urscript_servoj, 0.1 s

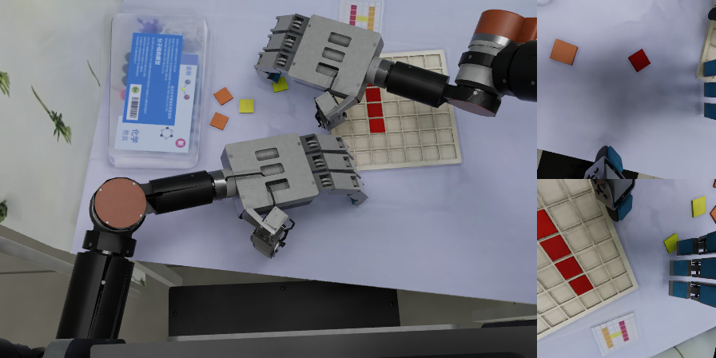R joints -24 93 130 40 -95 -39 3, 492 -57 29, 12 -20 -97, -87 -49 0, 80, tips -101 -52 143, -131 -157 144, -95 -161 142, -67 -177 139. L joints -83 -111 -76 94 -49 -66 -102, 271 -3 33, -12 15 -98, 70 -69 -19, 142, tips -105 37 147, -155 202 129, -125 219 128, -94 234 127. Camera 85 36 907, 28 -1 -96, -4 -100 0
servoj([-0.4123, 1.6198, 2.2627, 0.7003, -1.6502, -0.6821, 0.0540]) # right
rq_move(112) # right
set_thumb([-0.101, -0.052, 0.143]) # right
set_index([-0.131, -0.157, 0.144]) # right
set_middle([-0.095, -0.161, 0.142]) # right
set_ring([-0.067, -0.177, 0.139]) # right
servoj([-1.4465, -1.9460, -1.3192, 1.6366, -0.8510, -1.1466, -1.7887]) # left
rq_move(6) # left
set_thumb([-0.105, 0.037, 0.147]) # left
set_index([-0.155, 0.202, 0.129]) # left
set_middle([-0.125, 0.219, 0.128]) # left
set_ring([-0.094, 0.234, 0.127]) # left

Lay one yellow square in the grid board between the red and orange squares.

servoj([-0.3989, 1.5829, 2.2552, 0.7396, -1.6481, -0.6955, 0.0395]) # right
set_thumb([-0.101, -0.053, 0.143]) # right
set_index([-0.131, -0.156, 0.144]) # right
set_middle([-0.094, -0.161, 0.142]) # right
set_index([-0.154, 0.201, 0.130]) # left
set_middle([-0.125, 0.218, 0.128]) # left
